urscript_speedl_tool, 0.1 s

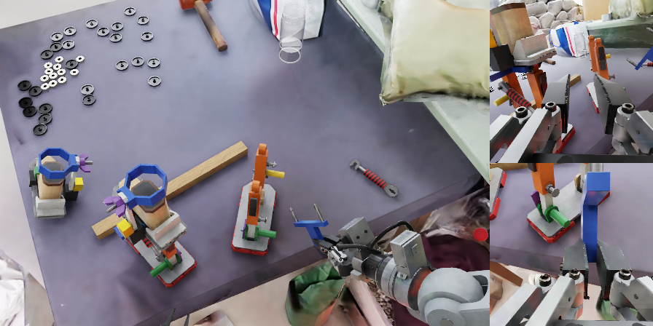R 145 922 421, -57 56 60, 78 15 60, 11. L -107 836 244, 28 -2 96, 94 20 -27, 24. Camera 1030, 0 84 55, 100 0 0

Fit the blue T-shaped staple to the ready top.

speedl(in_tool([0.022, -0.173, -0.016, 0.36, -0.11, -0.07]), a=5) # right
rq_move(255) # right
speedl(in_tool([0.049, 0.009, 0.020, -0.27, 0.10, 0.41]), a=5) # left
rq_move(196) # left
